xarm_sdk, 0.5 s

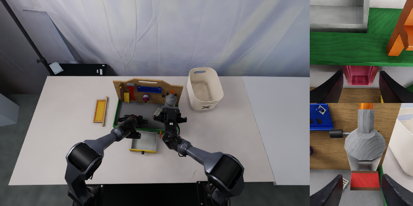R 391 -105 173, 87 -8 -48, -9 -100 -1, 54. L 394 91 67, 57 -5 -82, 8 100 0, 50. Camera -7 -1 988, 48 -3 -88, -2 -100 2
right.set_servo_cartesian([390.7, -105.2, 173.5, -179.4, -61.2, -5.8])
right.set_gripper_position(457)
left.set_servo_cartesian([393.8, 90.5, 67.4, 179.8, 35.2, 175.0])
left.set_gripper_position(430)

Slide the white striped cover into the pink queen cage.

right.set_servo_cartesian([369.1, -107.1, 181.7, -180.7, -60.6, -5.2])
right.set_gripper_position(464)
left.set_servo_cartesian([393.7, 90.5, 66.9, 179.8, 35.1, 175.1])
left.set_gripper_position(440)
